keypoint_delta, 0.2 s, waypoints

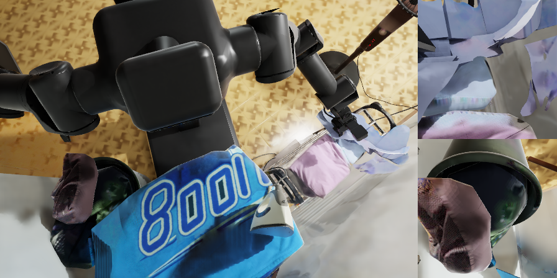R -591 1088 228, 4 58 -81, 3 -82 -58, 102. L 621 1103 258, 54 78 -30, -79 36 -49, 40. Camera 938, 0 98 20, 100 0 0

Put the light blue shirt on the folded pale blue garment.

R500500500500504502501496497 L497504501531487522467517482
